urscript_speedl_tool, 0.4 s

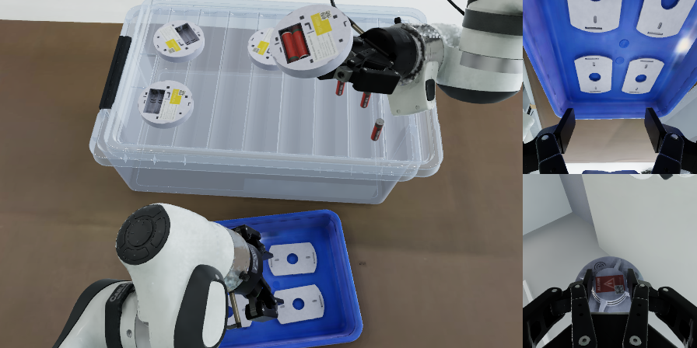R 60 457 424, -77 -44 -46, 56 -12 -82, 45. L 11 796 256, 42 90 14, -20 -6 98, 76. Camera 910, -1 87 50, 100 1 0

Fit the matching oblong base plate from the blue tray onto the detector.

speedl(in_tool([0.000, 0.000, 0.000, 0.00, 0.00, 0.00]), a=5) # right
rq_move(240) # right
speedl(in_tool([0.025, 0.000, 0.099, -0.01, 0.00, 0.00]), a=5) # left
rq_move(34) # left
